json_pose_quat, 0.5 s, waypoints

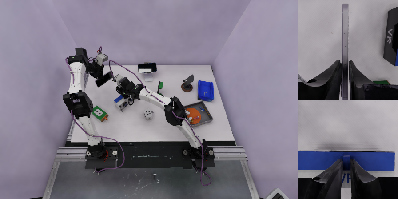R 390 192 105, 52 55 -66, 72 -69 0, 10. L 472 327 205, 46 -44 -78, -67 -74 2, 10. Camera -173 11 951, 52 -1 -85, -1 -100 0
{"right": {"position": [0.390, 0.192, 0.105], "rotation": [0.163, -0.837, -0.357, -0.382], "gripper": 0.010}, "left": {"position": [0.472, 0.327, 0.205], "rotation": [0.130, 0.881, -0.334, 0.308], "gripper": 0.010}}

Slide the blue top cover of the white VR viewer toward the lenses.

{"right": {"position": [0.370, 0.170, 0.103], "rotation": [0.161, -0.839, -0.359, -0.378], "gripper": 0.000}, "left": {"rotation": [0.130, 0.881, -0.334, 0.307], "gripper": 0.000}}
